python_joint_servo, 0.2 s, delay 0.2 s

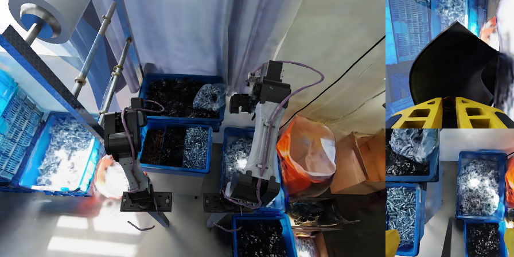R joints -14 78 97 -83 -6 -11, 276 -218 299, 45 1 -89, -2 -100 -2, 94. L joints 8 106 51 -11 -41 22, 342 332 25, 20 69 -69, 0 -70 -71, 12. Camera -172 -11 926, 50 -1 -87, 1 -100 1
right.servo_j([-0.236, 1.360, 1.688, -1.451, -0.108, -0.187])
right.gripper.move(0.094)
left.servo_j([0.145, 1.856, 0.894, -0.197, -0.715, 0.388])
left.gripper.move(0.012)

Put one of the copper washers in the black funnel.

left.servo_j([0.146, 1.852, 0.894, -0.187, -0.719, 0.391])
left.gripper.move(0.000)
